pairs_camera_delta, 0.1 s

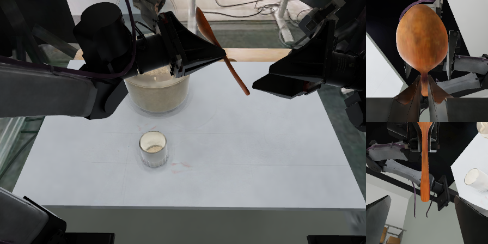R 151 -84 459, -98 -20 0, -2 15 99, 87. L 61 -127 466, 93 -34 13, 8 -16 -98, 8. Camera 563, 1 -62 -79

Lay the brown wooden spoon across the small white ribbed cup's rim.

R: position x=-2 y=-1 z=+0 rotation rx=+0.2 ry=+0.1 rz=+0.2 grip=-4 | L: position x=+0 y=+0 z=-1 rotation rx=+0.3 ry=+0.2 rz=+0.3 grip=-8
